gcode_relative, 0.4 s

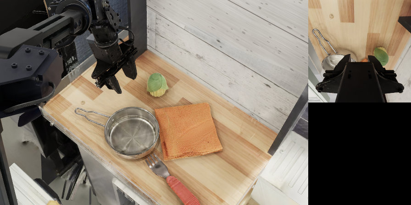R 305 126 69, 4 -26 -96, 100 4 3, 35. Camera 36 -178 612, 41 36 -84, 65 -76 0

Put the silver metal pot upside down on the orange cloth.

G91 G1 X-33.9 Y14.9 Z-3.0 A-9.2 B0.1 C6.7 S33.7
